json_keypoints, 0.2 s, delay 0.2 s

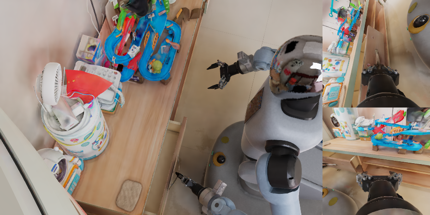R 284 -331 278, 76 21 -61, 25 -97 -2, 104. L 307 130 187, 73 -45 -52, -58 0 -81, 16. Camera 253 623 1959, 11 -41 -91, -97 -26 0
{"right": {"points": [192.7, -356.8, 351.2, 268.3, -271.7, 278.6, 299.7, -391.2, 276.5]}, "left": {"points": [220.1, 185.0, 248.9, 296.7, 130.4, 172.4, 317.5, 130.5, 201.4]}}

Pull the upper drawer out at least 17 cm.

{"left": {"points": [136.1, 183.2, 248.4, 216.7, 128.2, 177.9, 228.4, 128.3, 194.1]}}
